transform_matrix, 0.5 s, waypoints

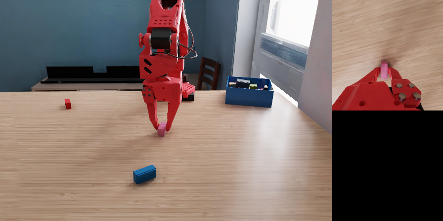R 194 -35 19, 1 0 -100, -24 -97 0, 13. Camera 653 -26 238, -92 1 -38, 1 100 0
matrix: 0.970 -0.243 0.006 0.194 -0.243 -0.970 0.002 -0.035 0.006 -0.003 -1.000 0.019; gripper: 0.013

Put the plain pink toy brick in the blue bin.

matrix: 0.968 -0.249 -0.016 0.193 -0.249 -0.968 0.005 -0.035 -0.017 -0.001 -1.000 0.037; gripper: 0.002
